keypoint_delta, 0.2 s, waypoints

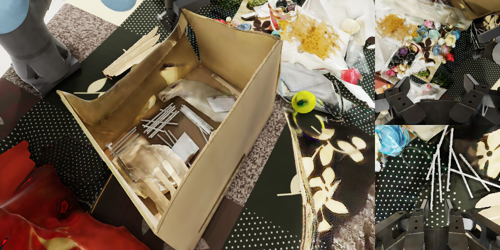R -24 579 612, -1 100 0, -86 0 -52, 28. L 173 285 658, 1 100 -3, -99 0 -12, 85. Camera 615, 0 89 45, 100 0 0

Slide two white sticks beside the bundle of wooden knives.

R503503496497500498504500503 L500500500
